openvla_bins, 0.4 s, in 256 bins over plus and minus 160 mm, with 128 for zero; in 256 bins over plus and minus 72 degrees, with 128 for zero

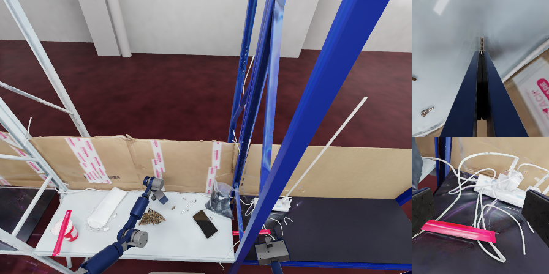R 321 510 1128, 1 -40 92, 96 -24 -12, 86. L -280 396 1357, 11 53 84, -66 -59 46, 0. Camera 1281, 2 -70 -71

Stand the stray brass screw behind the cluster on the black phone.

128 128 128 128 128 128 255 129 125 129 132 135 123 53
